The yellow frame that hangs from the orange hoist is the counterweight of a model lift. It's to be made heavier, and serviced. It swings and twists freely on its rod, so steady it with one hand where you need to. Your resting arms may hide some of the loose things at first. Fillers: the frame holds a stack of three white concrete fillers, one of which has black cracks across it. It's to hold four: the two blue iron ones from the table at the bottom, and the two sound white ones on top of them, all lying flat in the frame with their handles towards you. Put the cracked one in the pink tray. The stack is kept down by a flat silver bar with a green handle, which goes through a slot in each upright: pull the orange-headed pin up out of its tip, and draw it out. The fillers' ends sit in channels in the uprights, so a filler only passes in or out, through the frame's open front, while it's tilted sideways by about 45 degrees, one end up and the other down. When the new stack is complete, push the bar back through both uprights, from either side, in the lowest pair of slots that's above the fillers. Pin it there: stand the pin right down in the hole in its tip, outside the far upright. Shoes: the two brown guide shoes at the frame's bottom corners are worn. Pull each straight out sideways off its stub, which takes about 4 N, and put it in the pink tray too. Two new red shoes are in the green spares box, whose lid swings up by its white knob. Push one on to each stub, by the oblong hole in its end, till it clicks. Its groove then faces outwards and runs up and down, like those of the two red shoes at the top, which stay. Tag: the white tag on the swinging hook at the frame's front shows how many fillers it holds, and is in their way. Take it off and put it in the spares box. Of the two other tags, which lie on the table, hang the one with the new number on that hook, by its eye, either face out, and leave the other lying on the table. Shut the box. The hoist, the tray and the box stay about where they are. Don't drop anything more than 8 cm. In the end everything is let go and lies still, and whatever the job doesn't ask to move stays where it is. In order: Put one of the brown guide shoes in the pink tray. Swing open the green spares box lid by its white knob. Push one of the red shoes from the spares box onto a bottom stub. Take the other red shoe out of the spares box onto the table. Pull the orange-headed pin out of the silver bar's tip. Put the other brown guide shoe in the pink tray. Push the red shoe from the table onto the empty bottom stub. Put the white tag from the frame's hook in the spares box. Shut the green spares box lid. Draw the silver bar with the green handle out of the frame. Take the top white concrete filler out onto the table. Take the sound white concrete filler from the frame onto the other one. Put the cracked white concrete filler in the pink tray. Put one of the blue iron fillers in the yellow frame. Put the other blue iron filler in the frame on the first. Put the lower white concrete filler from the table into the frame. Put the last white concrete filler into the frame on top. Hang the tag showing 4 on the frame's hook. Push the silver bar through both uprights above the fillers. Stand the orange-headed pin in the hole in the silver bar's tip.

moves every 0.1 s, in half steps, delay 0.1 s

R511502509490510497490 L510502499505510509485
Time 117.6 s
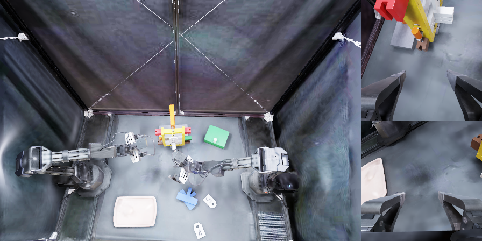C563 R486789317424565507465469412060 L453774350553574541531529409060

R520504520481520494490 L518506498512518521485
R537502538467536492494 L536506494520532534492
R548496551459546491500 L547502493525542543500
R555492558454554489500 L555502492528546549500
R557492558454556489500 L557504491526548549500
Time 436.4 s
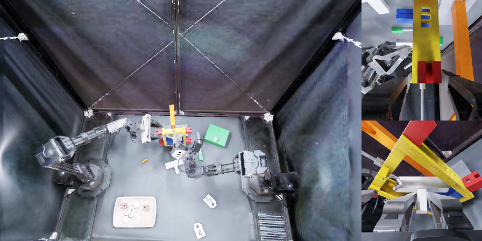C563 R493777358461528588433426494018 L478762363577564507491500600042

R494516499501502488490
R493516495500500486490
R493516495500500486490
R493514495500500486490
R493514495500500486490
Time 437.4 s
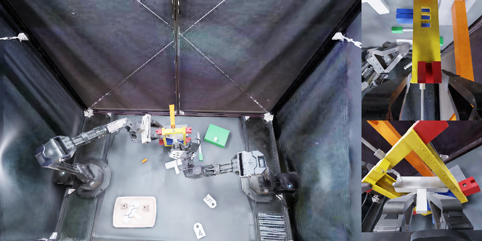C563 R493779358467532589421439493018 L478762363577564507491500600042

R491516491500500486490
R491518489500500486490
R491516489500498486490
R493516491500500486490
R493516493500500486490
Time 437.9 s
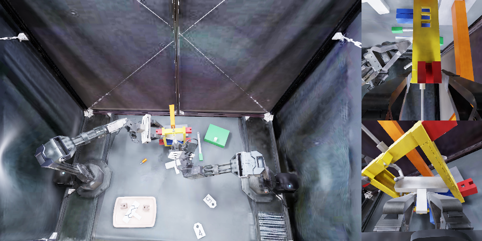C563 R492780358470535589415447493018 L478762363577564507491500600042

R493514491499500492490
R493512491
R491510491
R491510491
R491510491
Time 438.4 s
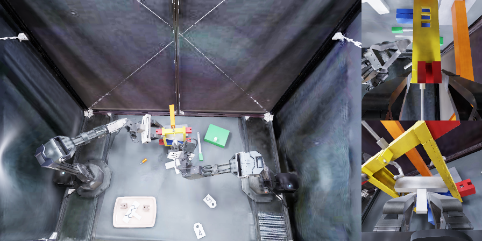C563 R492780358472536589414449493018 L478762363577564507491500600042

R493510493
R491510493
R495510493
R495508494
R495506494
R495508494
R496508496
R496508496
R495506494
R495506494
R498504496
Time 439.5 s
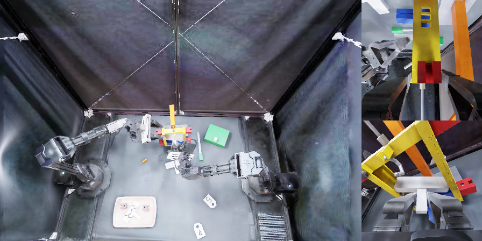C563 R492781357472536589414450493018 L478762363577564507491500600042

R498504496
R498504496
R498504496
R498504496
R498504496
R497504494
R498506496
R498504496
R498504496
R498506496501500494490
R498508496501500490490
R498508496501500488490
R497508494501498488490
R497510494501498488490
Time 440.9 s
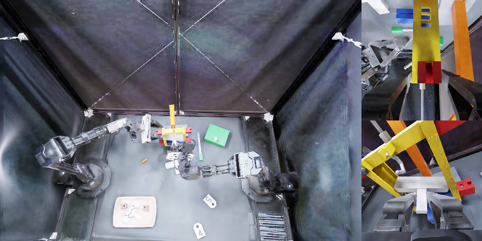C563 R491781357474537589411455493018 L478762363577564507491500600042

R497510494501500488490
R495510494499500488490
R498510496499500488490
R495508494501500488490
R495510494501500488490
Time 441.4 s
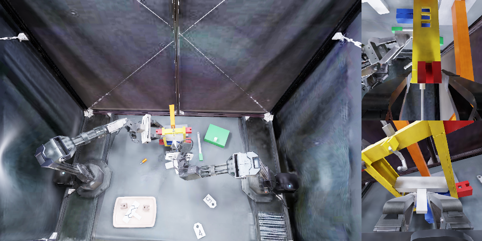C563 R491783357477539589407464492018 L478762363577564507491500600042

R497510494501500488490
R497510494501500490490
R495508494501500490490
R495508494501500488490
R495508494499500488490
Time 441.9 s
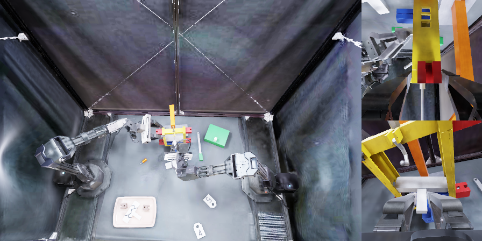C563 R491784357481540590404473492018 L478762363577564507491500600042

R497510494499500488490
R497512494501500490490
R497510494501500490490
R497510494501500488490
R497510494501500488490
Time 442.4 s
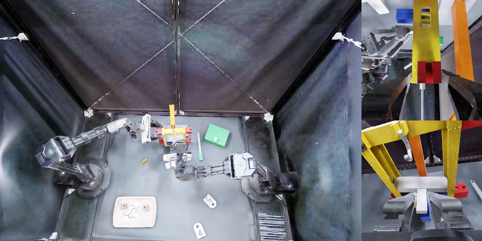C563 R491785357485541590402481492018 L478762363577564507491500600042

R495512493499500488490
R495510493499498490490
R495512494501500490490
R495512493501500488490
R495512493501500488490
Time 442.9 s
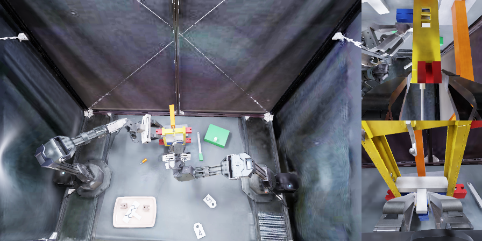C563 R491787357489542590401490492018 L478762363577564507491500600042

R495510493499498490490
R495510493501498490490
R495512493501498490490
R495514493499500490490
R495516493499500492490
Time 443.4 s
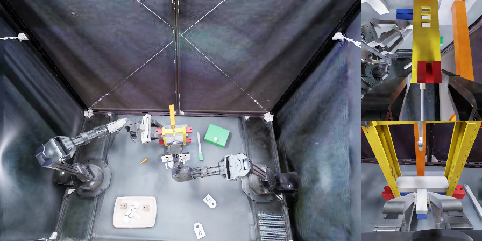C563 R491789357492542591400500492018 L478762363577564507491500600042

R498508498500500498490
R500496504498500504490
R500496504
R500496502
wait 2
R502498502498500502517
R500498502498500502517
R502498502500500502513
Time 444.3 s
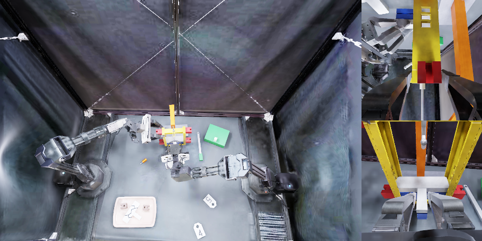C563 R490789358493542590400501491026 L478762364577564507491500600042

R502496502
R504494504
R502494504
R502494504
R504486483
R504476465
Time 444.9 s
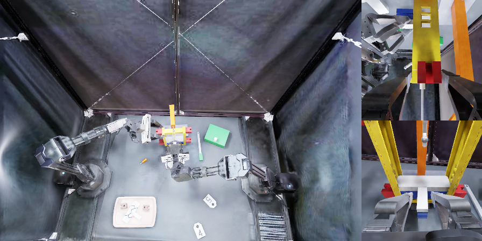C563 R491790357492542590400502491033 L478762364577564507491500600042

R505472439
R505472423500496502505
R505494417498488502500
R507514419498484502500
R508526427498482502500
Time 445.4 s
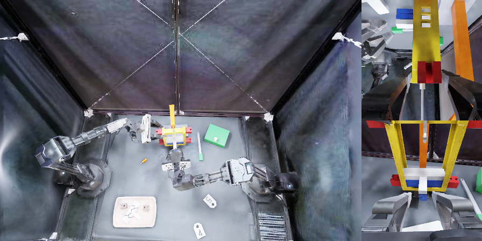C563 R491788344488542590401501487037 L478762364577564507491500600042

R507526435498482502500
R506524445498484502500
R505522453498486502500
R504518461498488502500
R503512471498490502500
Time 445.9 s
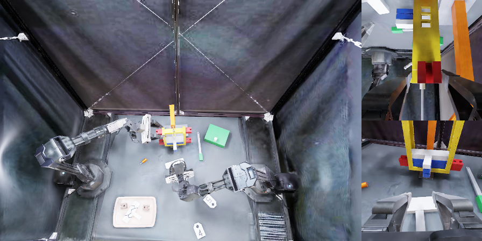C563 R493794332477544587403501475037 L478762363577564507491500600042

R503508475498492502500
R502506480500494502500
R502504482500494502500
R502504482
R502506484498496502500
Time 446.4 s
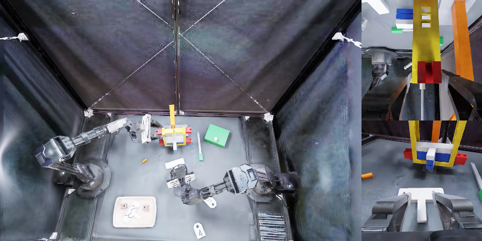C563 R493797327472545585405500469037 L478762363577564507491500600042

R502506482500494502500
R502506486
R503502490
R503500494
R504500496
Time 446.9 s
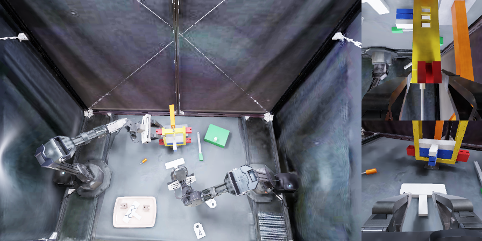C563 R493798324469545584406499466038 L478762363577564507491500600042

R504500496
R504500496
R502498498
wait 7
R500498504
R499498508498502500500
R496514517
R495524525
R495526525
R494534521500504500500
R493536513
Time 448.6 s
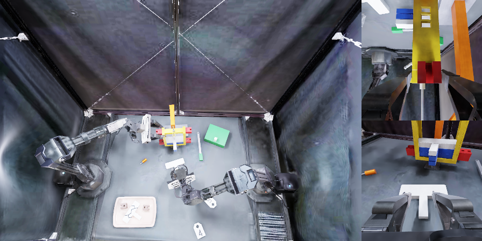C563 R493800327469545584406498467037 L478762363577564507491500600042

R495530509
R493526507
R493526507
R493528505498500500500
R498524502
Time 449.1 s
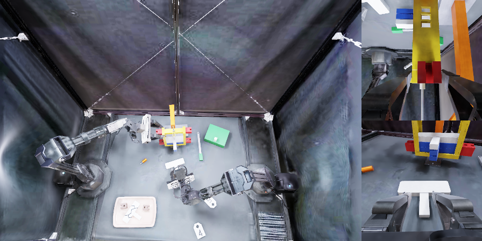C563 R492804327469545584406497467038 L478762363577564507491500600042

R504522500502500496500
R510522501501500494500
R510520501501500494500
R506516499
R504516500
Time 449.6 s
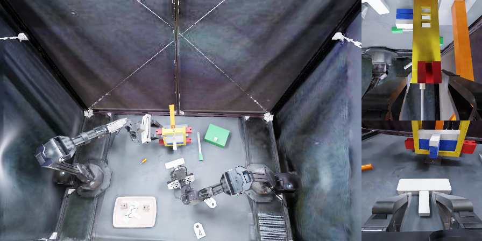C563 R492805327469545584406497467038 L478762363577564507491500600042

R504514502
R504516502
R504514502
R504516502
R504514502
R504516502
R504514502
R504516502
R504516502
R504514502
R504514502
R504516502
R504514502
R504516502
R504514502
R504514502
R504516502
R504516502
R504516502
R504516502
R504514502
R504512500
R502508500
hold
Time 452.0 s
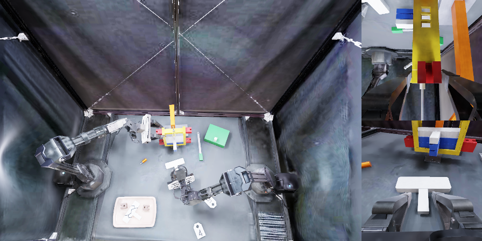C563 R493806327470545584406499467038 L478762363577564507491500600042

hold
hold
R502504500
R502508500
R502506500
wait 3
R502502500500500500462
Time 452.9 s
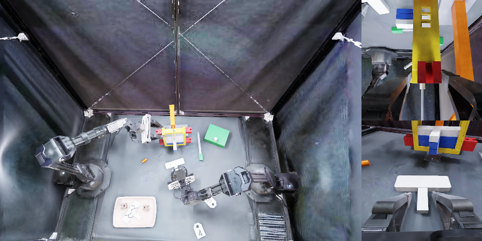C563 R493807327470545584406499467038 L478762363577564507491500600042

R500502500500500500462
R500500500500500500477
R500500500500500500483
R500500500500500500483
R500500500500500500483
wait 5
R500478500
R500454500
R501424506496508521490
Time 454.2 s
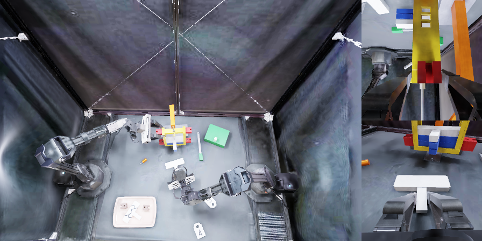C563 R493807327470545584406501466018 L478762363577564507491500600042

R497398512493516545490
R498390520491522563490
R499392528490524572490
R498398538491524576490
R499402544489524576490
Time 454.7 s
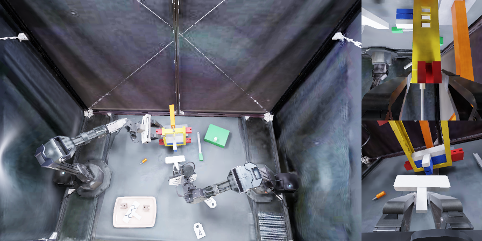C563 R493788330464537586411457482018 L478762363577564507491500600042

R496416555490518568490
R493428561490514557490
R493452563496508535490
R495468561500504516490
R499480540
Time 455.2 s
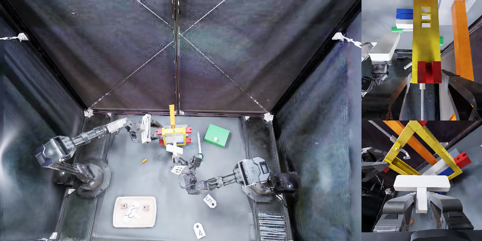C563 R492778340461530587431428494018 L478762363577564507491500600042

R501480522
R499482508
R499482506
R499482506
R501482506
R501482506
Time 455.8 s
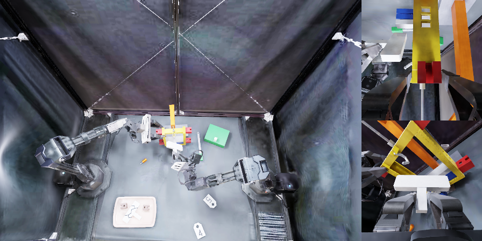C563 R492777343461529587431427494018 L478762363577564507491500600042

R501486506
R501488506
R501488506
R501488506
R501488506
R501488506
R501488506
R500492504
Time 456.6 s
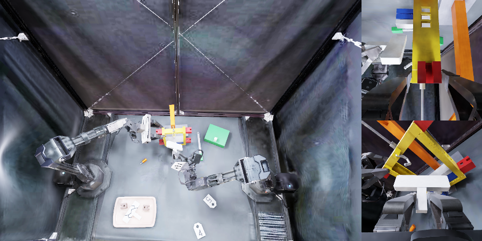C563 R492776343461529587432427494018 L478762363577564507491500600042

R500496502
R500496502
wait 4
R500498502500498498490
R500498504
R500498518500498496490
R502498532498496496490
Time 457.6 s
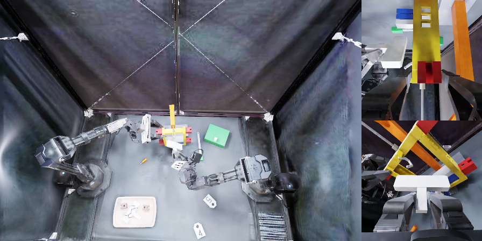C563 R492775344460529587432427494018 L478762363577564507491500600042

R501498542
R501498546
R497500545
R493502543
R490504539
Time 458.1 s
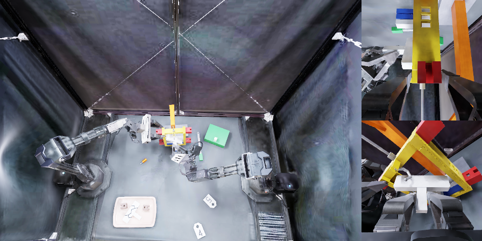C563 R492774354460531586431428494018 L478762363577564507491500600042

R488508538
R488508521
R495508509
R502508498500500500490
R500508496
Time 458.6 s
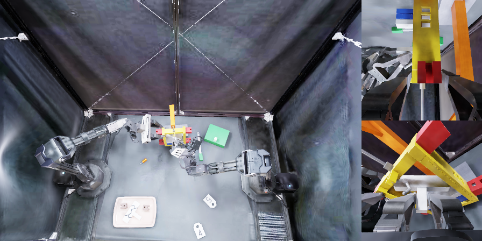C563 R492774359460530586432427494018 L478762363577564507491500600042

R500508496
R498514496498500498490
R494518497498500496490
R494520497497500492490
R494522497499500488490
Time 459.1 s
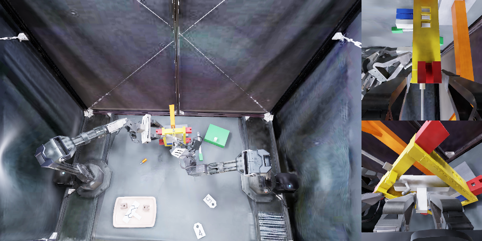C563 R492774359460531586431427494018 L478762363577564507491500600042

R494520497498500486490
R494518497500500486490
R493516495501502488490
R493518495500500486490
R493516493500500486490
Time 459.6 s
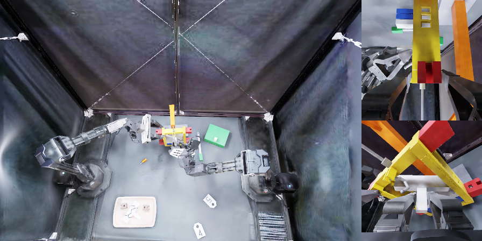C563 R492775359463533587425434494018 L478762363577564507491500600042

R493516489498498486490
R493518489499498488490
R490518487499498488490
R490518487500498486490
R491518489500500486490
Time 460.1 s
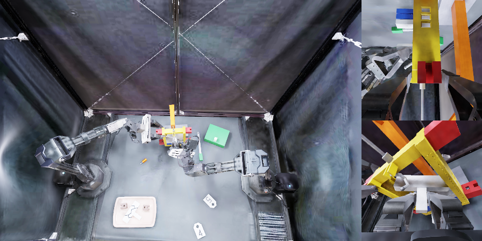C563 R492776359466536587419441493018 L478762363577564507491500600042

R491516491501500488490
R491518493499500488490
R491516491499498488490
R493518491498498486490
R493516495499500490490
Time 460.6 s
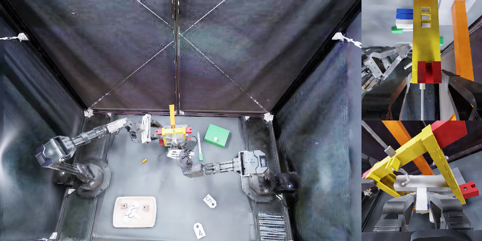C563 R491777358470539587414449493018 L478762363577564507491500600042

R493516495
R491514493
R493514495
R493514495
R493512495
R493512495
R493512495
R493512495
R493512495
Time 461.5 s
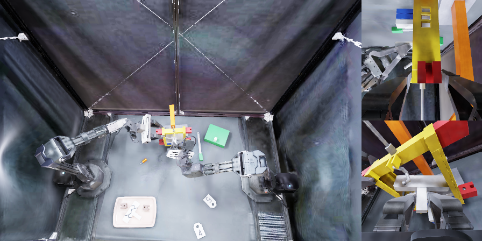C563 R491777358471540587413451493018 L478762364577564507491500600042

R493510495
R496506496
R498504496
R498504496
R498504496
R498504496
R498502496
R498502496
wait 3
R498502498502498496490
R500504498501500492490
